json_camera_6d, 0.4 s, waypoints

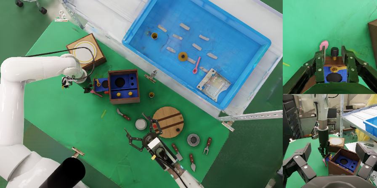R -35 110 1159, -65 -73 23, 76 -64 12, 93. L -285 -45 1522, 1 17 99, -7 -98 17, 35. Camera 1539, 0 -16 -99
{"right": {"position": [-0.035, 0.110, 1.159], "rotation": [-0.059, -0.250, -0.967, 0.760, -0.639, 0.119], "gripper": 0.093}, "left": {"position": [-0.285, -0.045, 1.522], "rotation": [-0.997, 0.075, -0.003, -0.074, -0.983, 0.166], "gripper": 0.035}}

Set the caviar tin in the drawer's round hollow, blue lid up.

{"right": {"position": [-0.035, 0.110, 1.159], "rotation": [-0.059, -0.250, -0.967, 0.760, -0.639, 0.119], "gripper": 0.093}, "left": {"position": [-0.285, -0.055, 1.476], "rotation": [-0.997, 0.076, -0.002, -0.076, -0.984, 0.163], "gripper": 0.036}}
